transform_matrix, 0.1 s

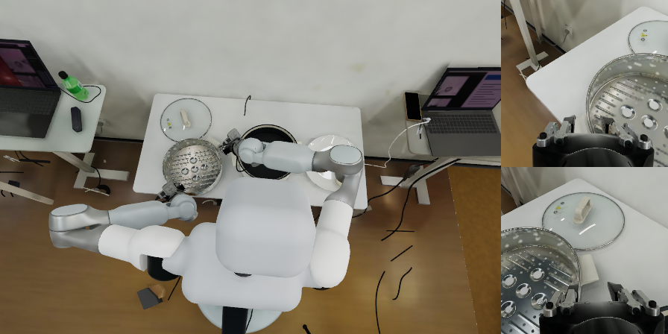R 531 150 161, 44 47 -77, 74 -67 0, 42. L 310 377 116, 45 45 -77, 71 -70 0, 40. Camera -18 -8 1359, 35 2 -94, 8 -100 1
right matrix: 0.516 0.738 0.435 0.531 0.566 -0.675 0.473 0.150 0.643 0.002 -0.766 0.161; gripper: 0.042
left matrix: 0.541 0.711 0.450 0.310 0.548 -0.703 0.452 0.377 0.638 0.002 -0.770 0.116; gripper: 0.040

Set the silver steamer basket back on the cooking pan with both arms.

right matrix: 0.521 0.732 0.439 0.531 0.562 -0.681 0.470 0.166 0.643 0.002 -0.766 0.148; gripper: 0.041
left matrix: 0.540 0.711 0.451 0.310 0.549 -0.703 0.452 0.377 0.638 0.003 -0.770 0.116; gripper: 0.041
